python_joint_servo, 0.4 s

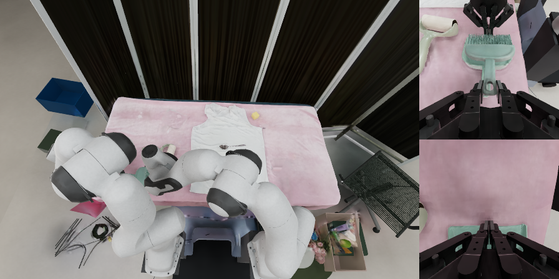R joints 58 37 3 -107 -1 144 104, 302 315 28, -2 2 -100, -100 -5 2, 1. L joints 26 17 29 -131 -31 108 117, 288 515 101, 2 -63 -78, -100 -6 3, 20. Camera -89 50 1164, 50 1 -86, 6 -100 2
right.servo_j([1.018, 0.647, 0.058, -1.864, -0.024, 2.516, 1.815])
right.gripper.move(0.001)
left.servo_j([0.459, 0.293, 0.502, -2.289, -0.539, 1.893, 2.047])
left.gripper.move(0.020)

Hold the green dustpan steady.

right.servo_j([1.020, 0.660, 0.055, -1.865, -0.028, 2.551, 1.818])
right.gripper.move(0.000)
left.servo_j([0.465, 0.344, 0.486, -2.292, -0.601, 1.929, 2.090])
left.gripper.move(0.000)
